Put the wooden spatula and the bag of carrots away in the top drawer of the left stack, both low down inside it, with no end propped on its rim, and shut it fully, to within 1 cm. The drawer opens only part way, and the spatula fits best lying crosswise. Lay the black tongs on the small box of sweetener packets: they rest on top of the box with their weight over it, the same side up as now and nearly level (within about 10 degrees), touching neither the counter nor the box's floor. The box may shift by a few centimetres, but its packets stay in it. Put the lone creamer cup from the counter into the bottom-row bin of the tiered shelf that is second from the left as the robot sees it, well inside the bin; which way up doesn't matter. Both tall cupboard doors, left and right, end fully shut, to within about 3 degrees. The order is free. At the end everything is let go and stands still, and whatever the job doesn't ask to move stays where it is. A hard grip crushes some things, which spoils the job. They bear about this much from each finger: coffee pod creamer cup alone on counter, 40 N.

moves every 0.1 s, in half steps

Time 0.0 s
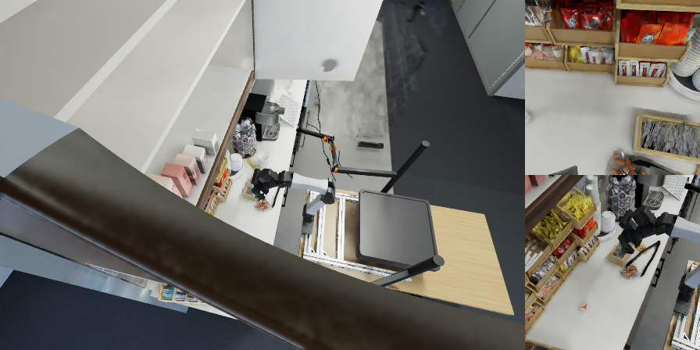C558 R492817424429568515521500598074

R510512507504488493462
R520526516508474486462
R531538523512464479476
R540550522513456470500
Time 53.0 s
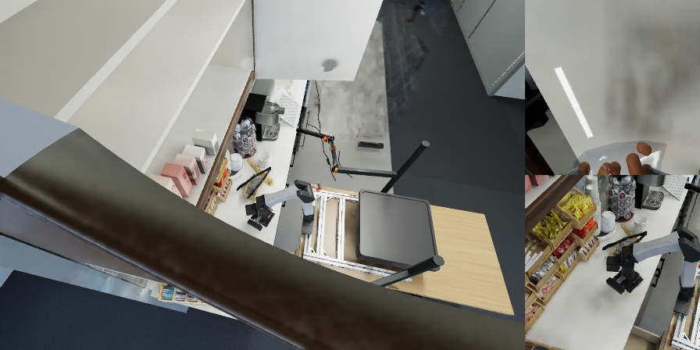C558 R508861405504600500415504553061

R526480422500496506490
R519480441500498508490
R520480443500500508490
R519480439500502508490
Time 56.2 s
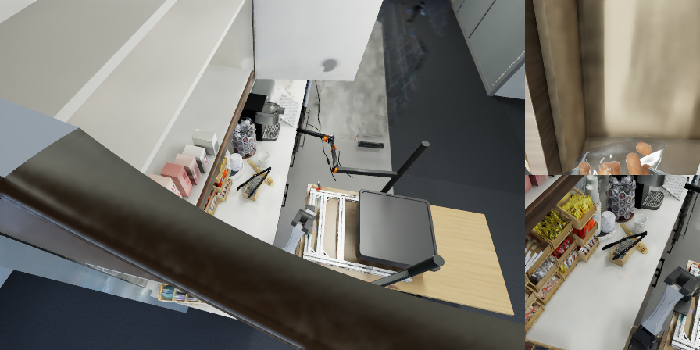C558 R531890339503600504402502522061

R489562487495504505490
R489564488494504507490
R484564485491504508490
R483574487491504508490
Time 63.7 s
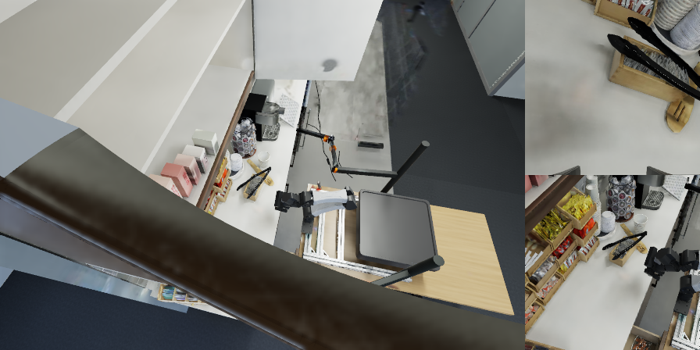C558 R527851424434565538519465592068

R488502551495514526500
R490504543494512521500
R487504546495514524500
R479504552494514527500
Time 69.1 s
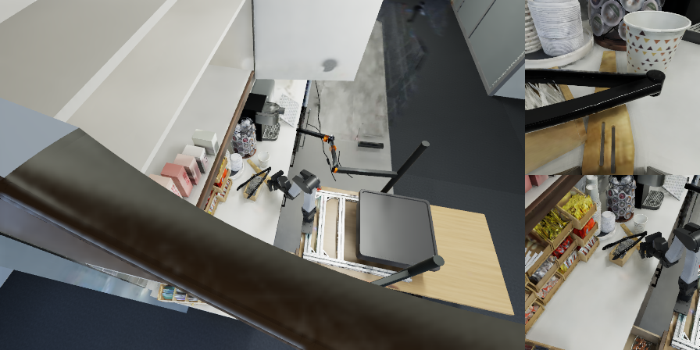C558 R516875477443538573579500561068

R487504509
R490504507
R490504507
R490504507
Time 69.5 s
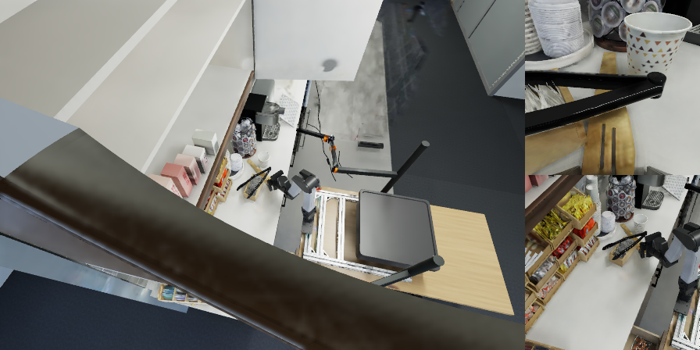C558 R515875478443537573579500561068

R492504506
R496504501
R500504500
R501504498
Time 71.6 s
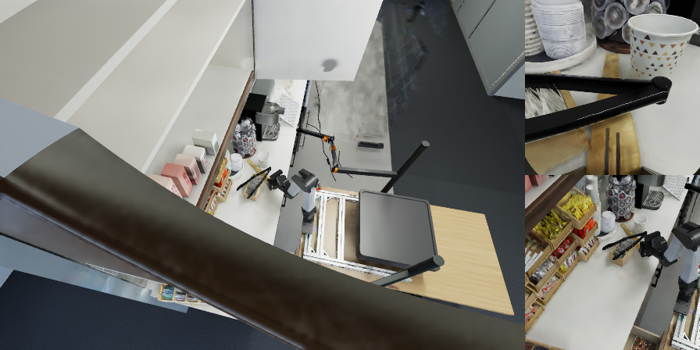C558 R514875478442537572578500563054

R502504499498500499460
R503504497498502499460
R503504497500500500460
R503504497500500500460
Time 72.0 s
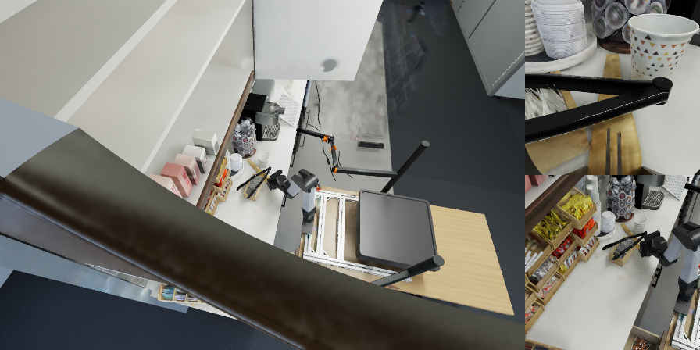C558 R514875478442537572578500563052

R512498489
R519492478
R530494467
R534494462
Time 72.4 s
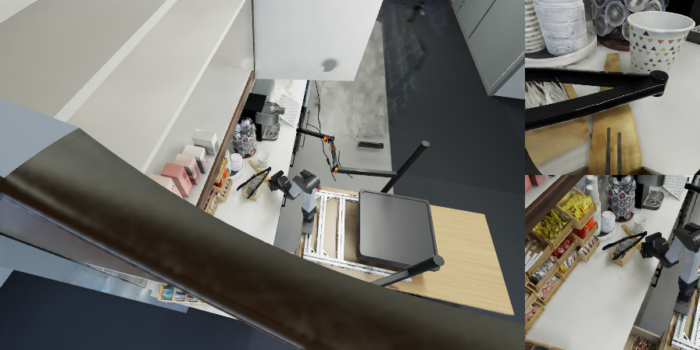C558 R516875475442538572578500563052

R529492465
R525492472
R518492480
R515492484
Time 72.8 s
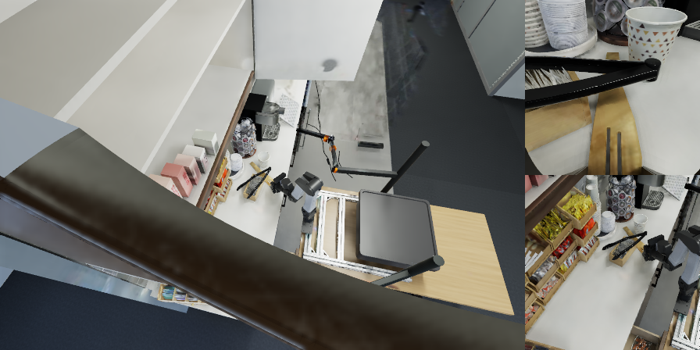C558 R520875471442538572578500563052

R513492485
R515492484
R515492484
R516492482
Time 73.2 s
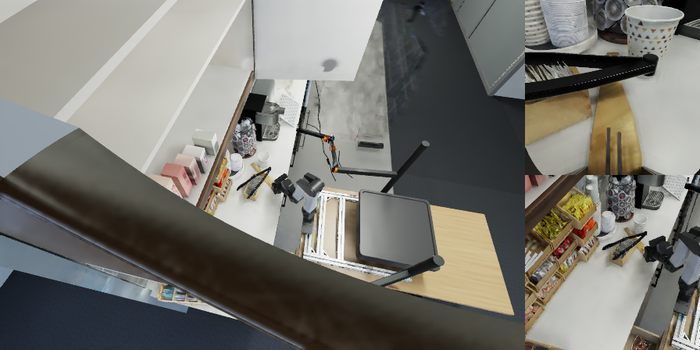C558 R522875469442538572578500563052

R513492485
R509492490
R505492495
R503492497
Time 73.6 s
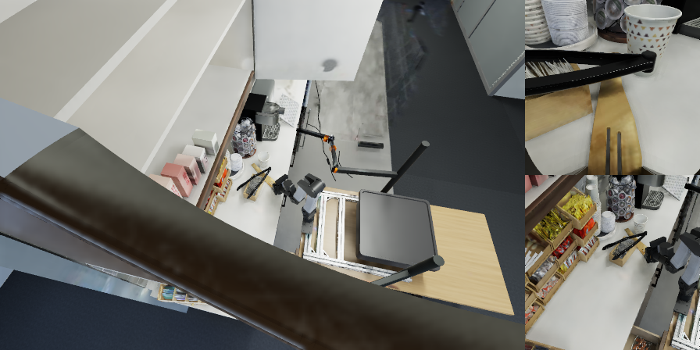C558 R523875468442538572578500563052

R503492497
R503492497
R502492499
R500492500
R499492502
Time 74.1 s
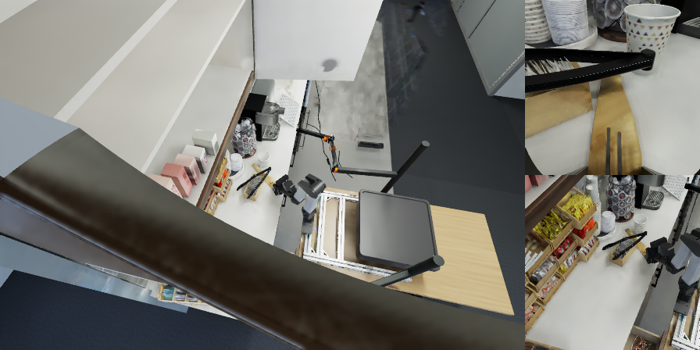C558 R523875467442539572578500563052

R499492504
R497492503
R496492505
R496492505
R497492503
R497492503
R495492503
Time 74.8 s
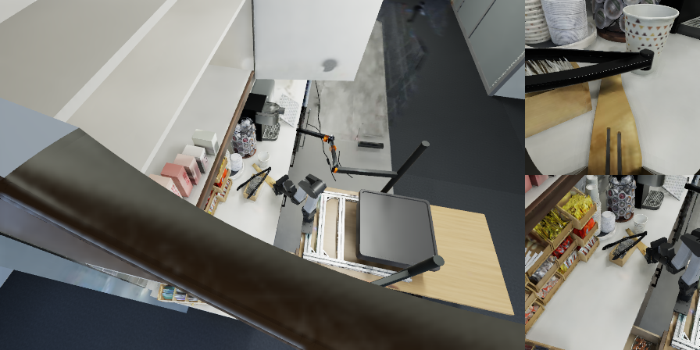C558 R524875467443538572578500562052

R495494503
R495496503
R495496503
R497496503
R497496503
R497496503
R497496503
R497496503
R497496503
R498498501
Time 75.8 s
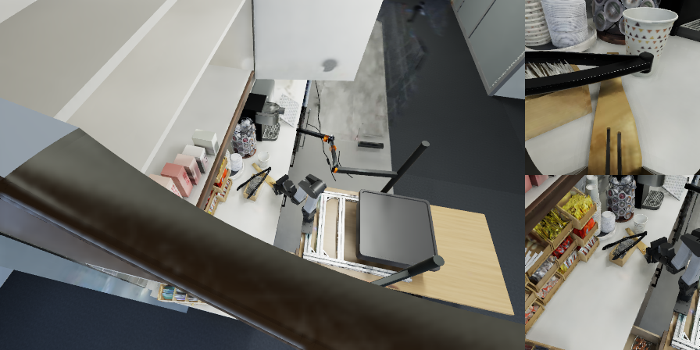C558 R523874468442537573578500562052

hold
hold
hold
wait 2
R498498501500500500519
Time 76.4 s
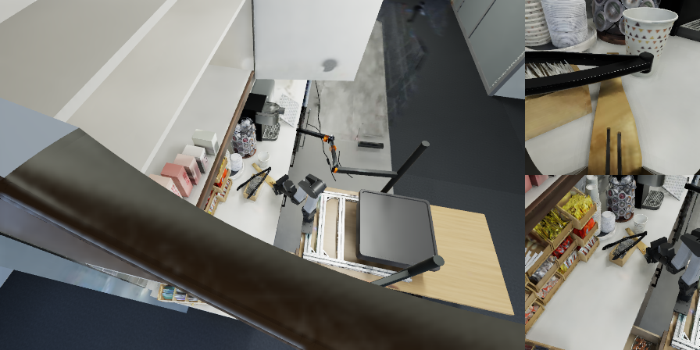C558 R523874468442537573578500562052

R498498501500500500519
R499500502500500500519
hold
R503506497
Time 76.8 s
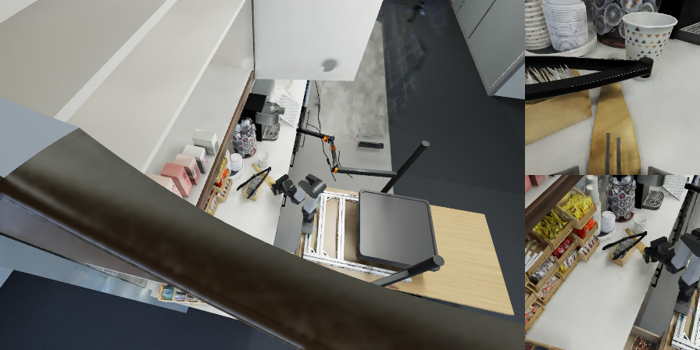C558 R523873468442536573578500562071

R503506497
R503506497
R496500505503500503500
R487496515510498509500
R479494529515498513500
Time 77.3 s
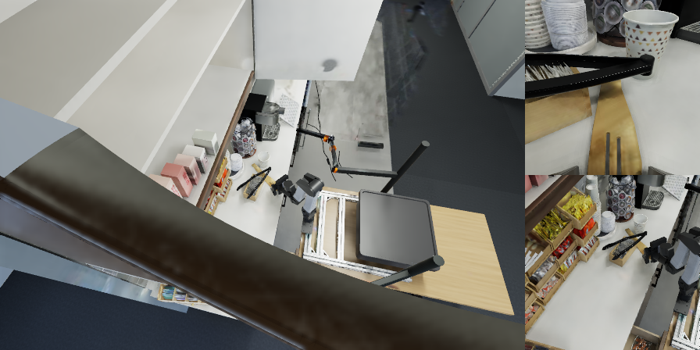C558 R522875469442535573578500562071

R472486540518496516500
R471480542518496516500
R477482537517496513500
R481482530515498513500
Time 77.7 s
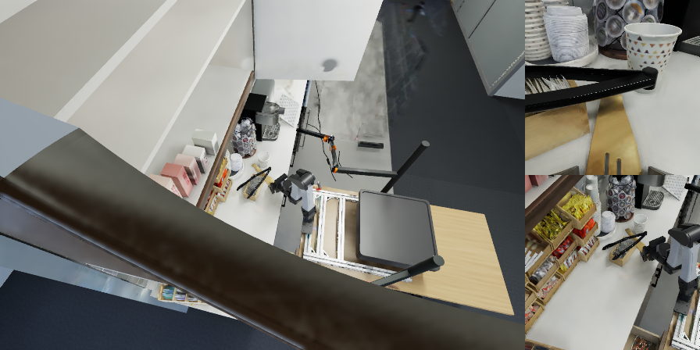C558 R518875474439527574577500564071

R486484521512498510500
R489486518509498507500
R491492516505500505500
R491500516
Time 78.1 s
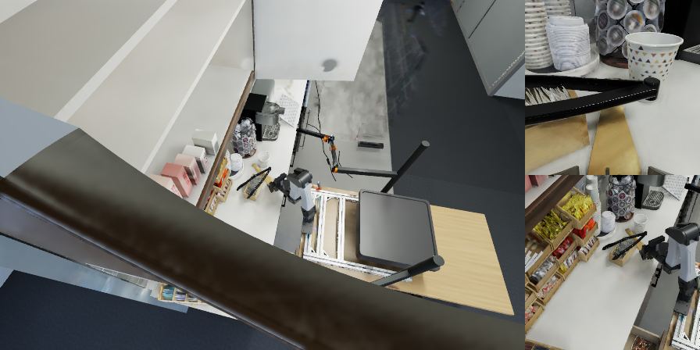C558 R516874477437522575577500564071

R494506513500500500500
R497508510
R500508506499500498500
R503510503
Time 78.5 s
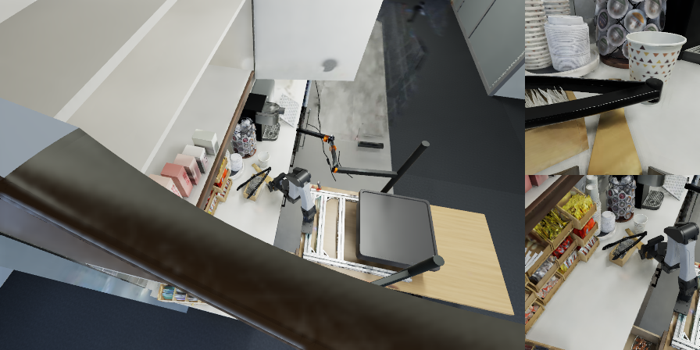C558 R515874478437522575576500564071

R504506501
R504508501
R506508502
R504508501
R504508501
R502508499
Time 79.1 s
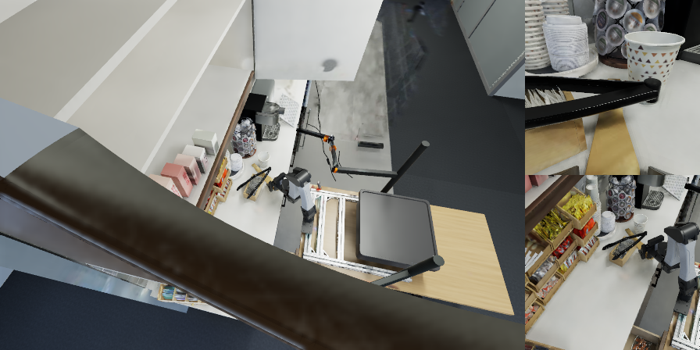C558 R515875478437522575577500564071

R502506499
R502504499
hold
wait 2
R501502498498500499460
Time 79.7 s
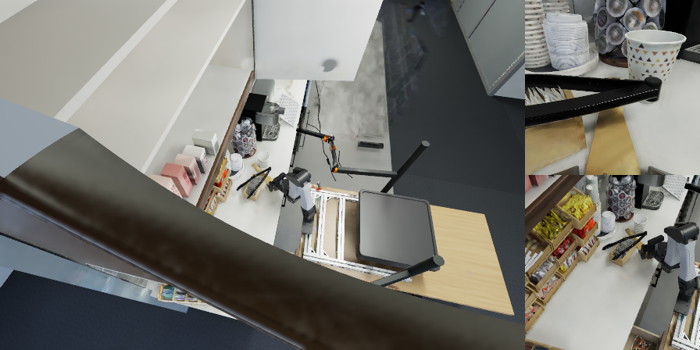C558 R515875478437522575576500564064

R501502498498500499460
R501502498498500499460
R502504499498502499460
R502504499498502499460
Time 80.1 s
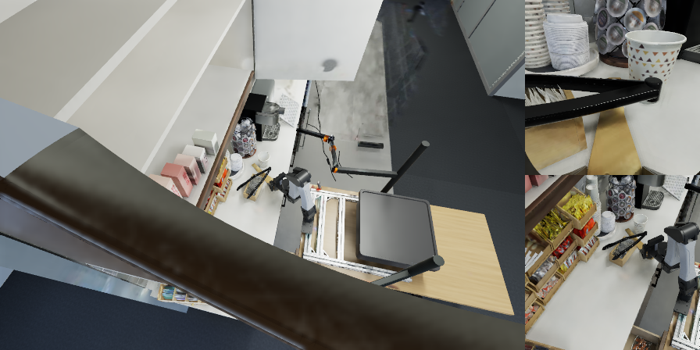C558 R515875478437522574576500565054

R501502498498500499460
R526480466490500493490
R554456436482500484490
R578438410476502481490
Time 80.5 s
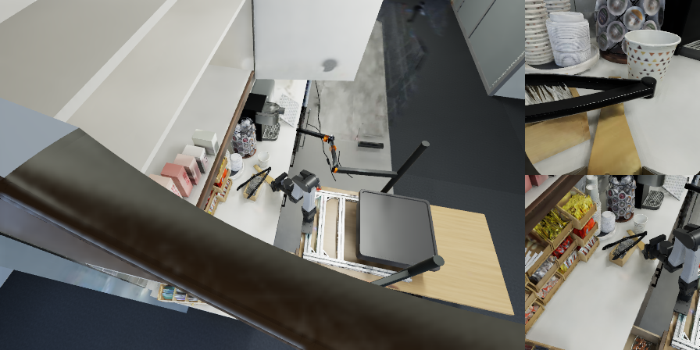C558 R520868473438527574576500565054

R583438405473502478490
R583478411466504472490
R585522412456506465490
R584536418453506462490
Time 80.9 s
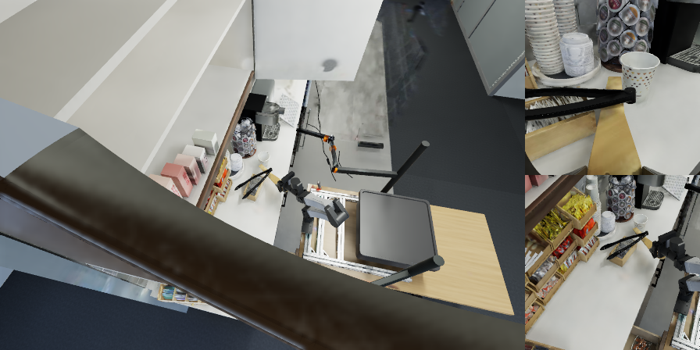C558 R530855462440534572577500564054

R563532439463506471490
R571500435468506474490
R579468429471506477490
R571422439478508483490
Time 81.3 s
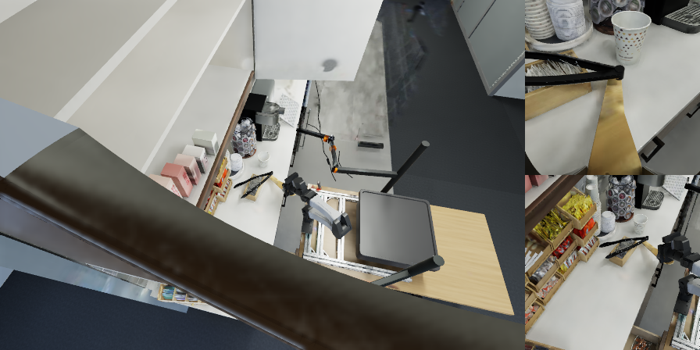C558 R541853452449552568580500560054

R552386455488506490490
R527374477496502499490
R517376492501502504490
R510372507507504519490
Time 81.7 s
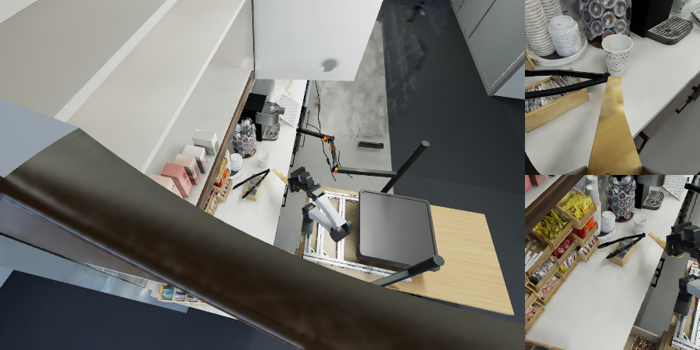C558 R547832448452553570583502556054

R504366514512504530490
R499368518517504542490
R491370518519502549490
R485372516523498552490
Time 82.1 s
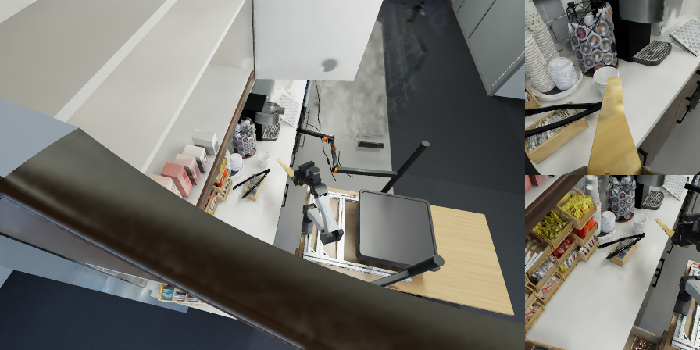C558 R552815451451541577587514547054

R481366517524498555490
R479356521530496556490
R481346524534496557490
R485344525534498555490
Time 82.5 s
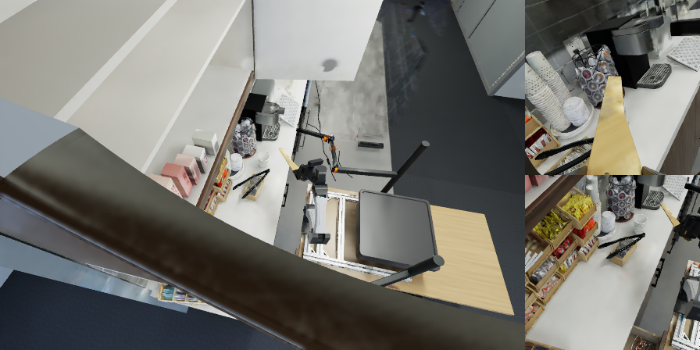C558 R553800453449523583584534542054

R485340523535498554490
R488338520537500554490
R493336519537502552490
R501338519537506552490
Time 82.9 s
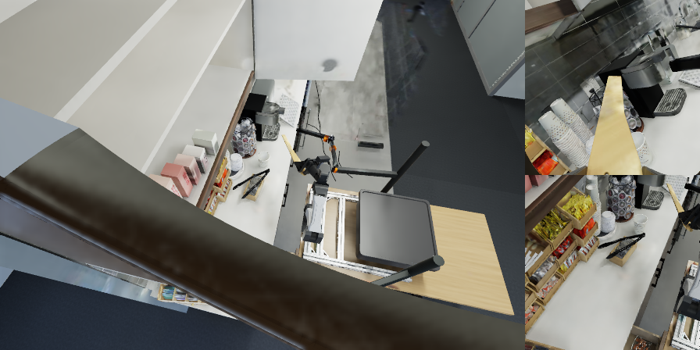C558 R552784457450502587574552542054

R505338518535508552490
R517346521535512552490
R527352522533516551490
R540364526529522552490
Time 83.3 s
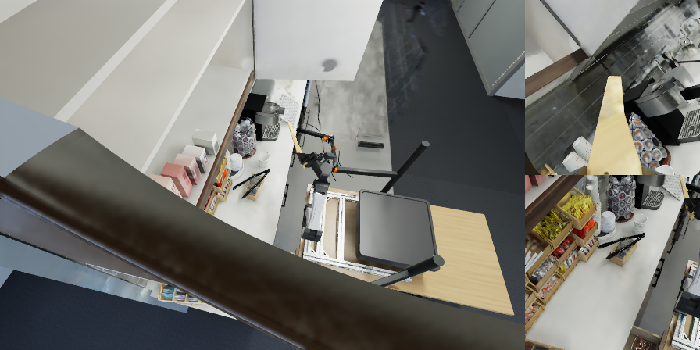C558 R554768461458484589562567542053

R551372527527524551490
R563386528523528550490
R573400529521530550490
R579416531518532547490
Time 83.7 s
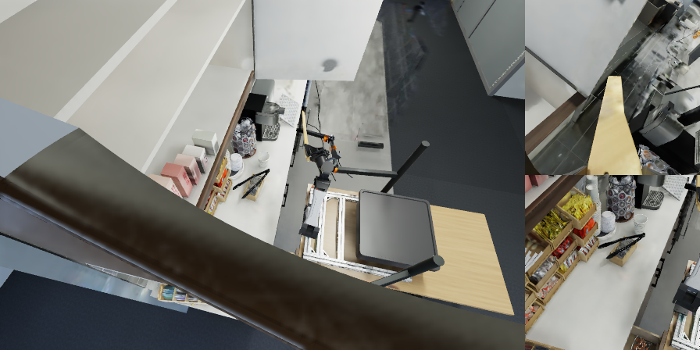C558 R564759467477475594549580534053

R585426530515530544490
R562436518517522530490
R563444518515522527490
R563450518513522527490
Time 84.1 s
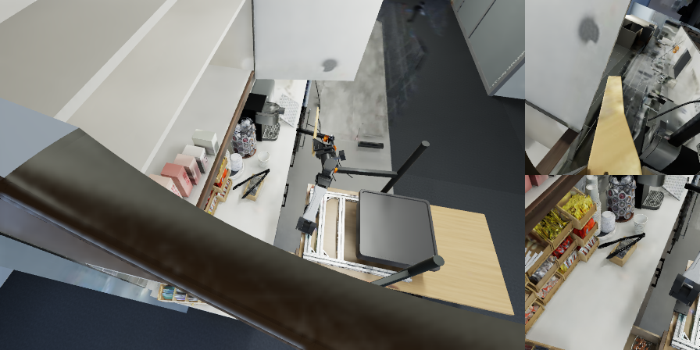C558 R575757473495475597537589525053

R556450514512520522490
R565452519512524522490
R562456518510522522490
R562460516509522521490
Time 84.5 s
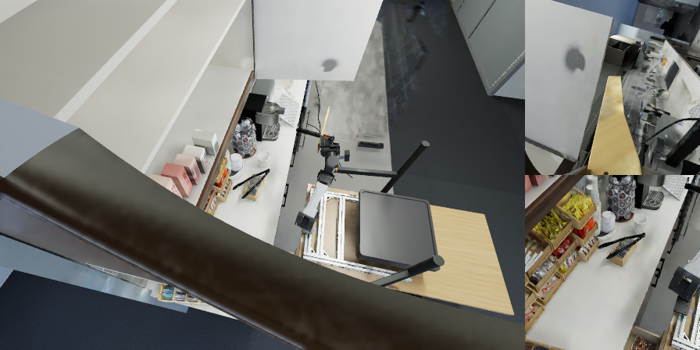C558 R585756477509478597527594519053

R543462508511516513490
R536464506509514511490
R532466505509512511490
R532464505510512509490
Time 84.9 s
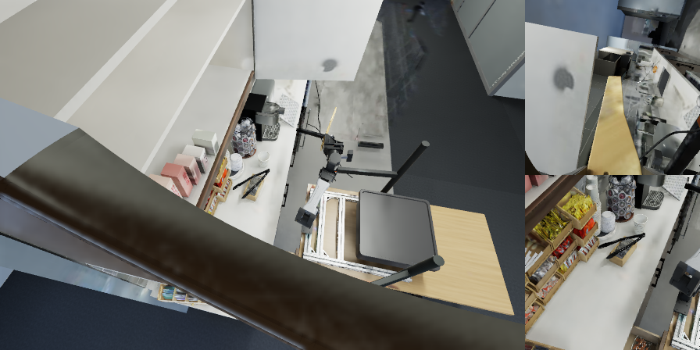C558 R592757480517482597520597514053

R529462502510512507490
R523462500511510505490
R520462502512510503490
R520464502512510503490
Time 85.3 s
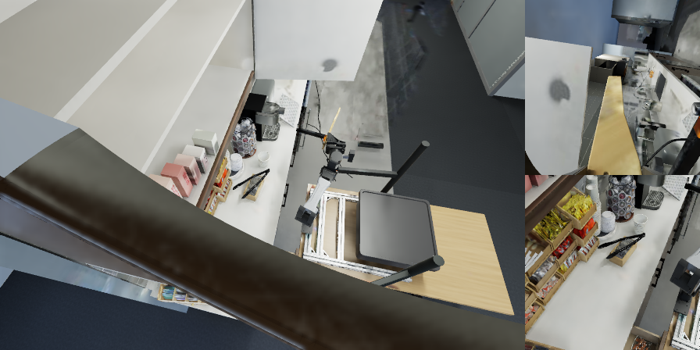C558 R595757482522485596516598512053

R520464502510510503490
R521464500510508503490
R513462498513506499490
R508462494513506498490
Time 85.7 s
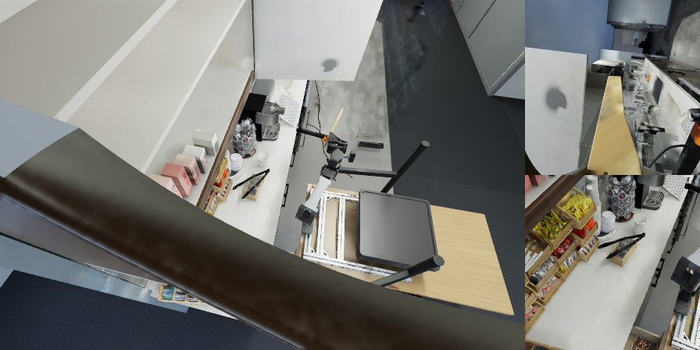C558 R598757483525487596513599510053

R502464494514504496490
R502464494514502496490
R500462494514502496490
R500462494514502496490
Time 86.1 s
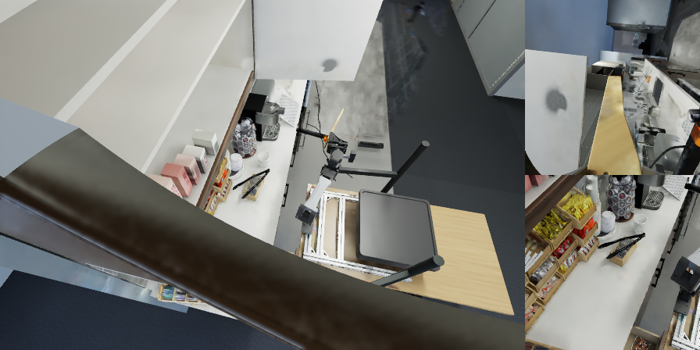C558 R598757483526487596512599511053

R500464494512502495490
R499466496512502493490
R499474498510500494490
R499486498505500495490
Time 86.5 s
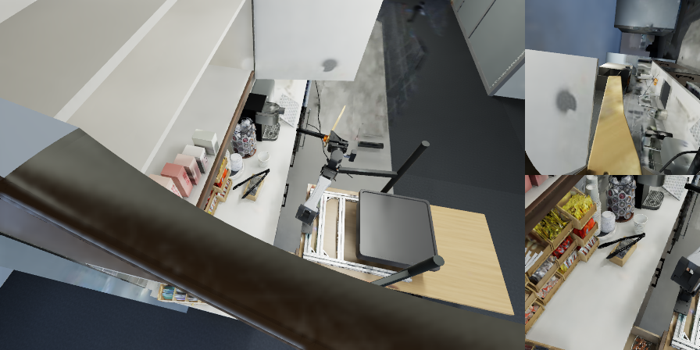C558 R598753482527481595514598515053

R500496500
hold
hold
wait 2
R498500520499500502490
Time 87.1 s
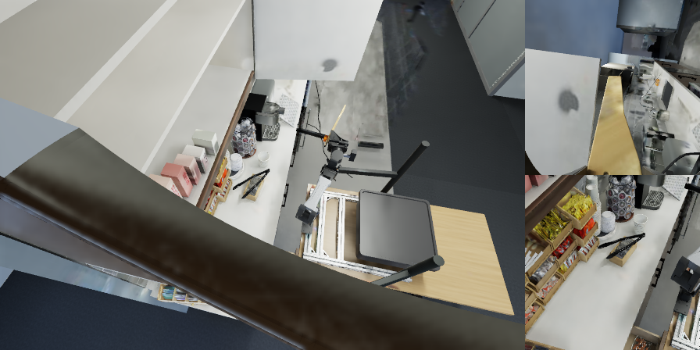C558 R598753482527480594515598516053

R499496539499498504490
R498494566498496506490
R500490579498496508490
R503494561498500506490
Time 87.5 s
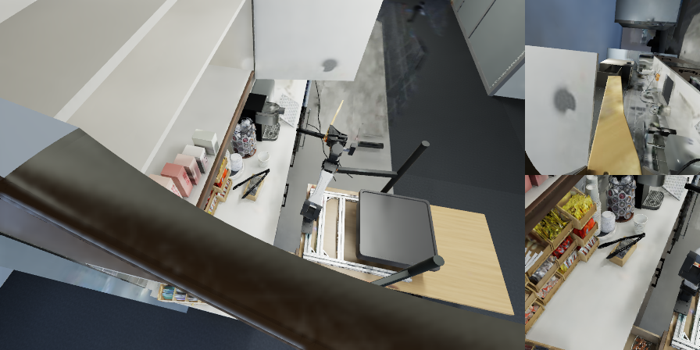C558 R598752493524483596512598515053

R505498564498502508490
R499486562502500507490
R496476557505500505490
R502484567507498506490
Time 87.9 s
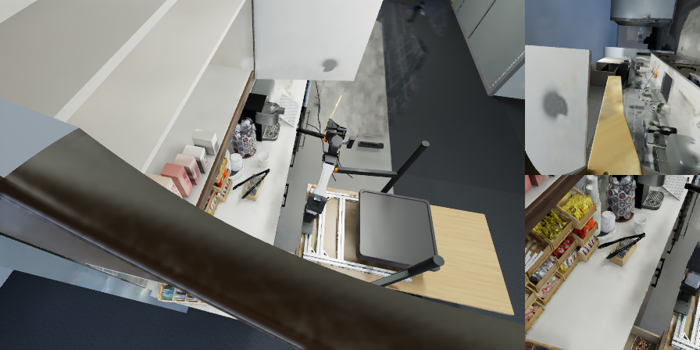C558 R598751503523484596509599514053

R506496574507500506490
R504496566509500507490
R507498571513500504490
R509496571520500502490
